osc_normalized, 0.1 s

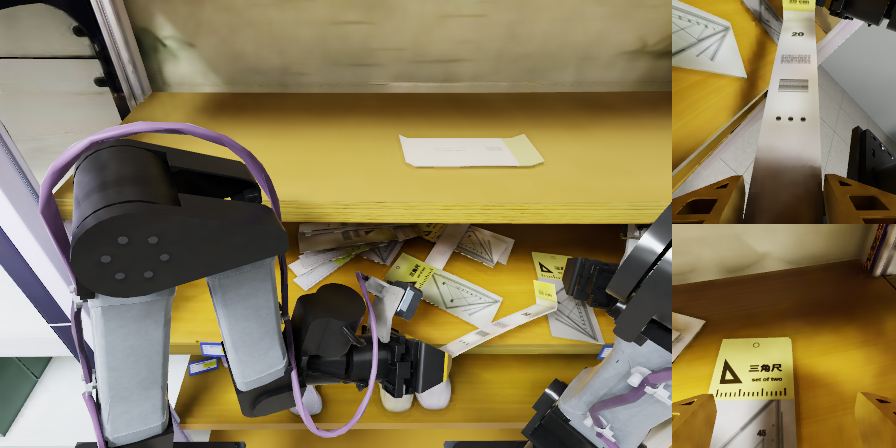R 259 -401 71, 89 -18 -43, -20 -98 -2, 67. L 132 -122 45, 22 -93 -30, -70 -37 62, 35. Camera -155 6 526, 76 1 -65, 0 -100 -1

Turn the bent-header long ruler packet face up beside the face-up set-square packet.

[0.000, 0.000, 0.000, 0.000, 0.000, 0.000, -0.45, 0.017, -0.003, 0.025, -0.030, 0.059, 0.040, 0.47]
